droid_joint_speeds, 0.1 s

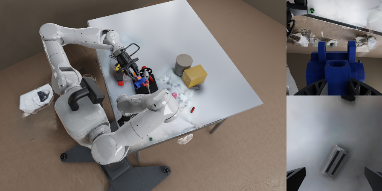R joints 25 -84 -44 -128 -62 -39 20, 198 -5 55, 0 1 -100, -100 1 0, 74. L joints -56 -16 58 -118 101 -14 49, 341 87 315, 7 -86 -51, 99 11 -4, 25. Camera -6 -449 1199, 30 41 -86, 81 -59 0

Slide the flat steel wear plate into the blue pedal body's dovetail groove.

[0.41, -0.39, -0.29, 0.04, -2.26, 0.48, -1.75, 0.17, 0.00, -0.01, 0.01, -0.01, 0.00, -0.03, 0.01, 1.00]
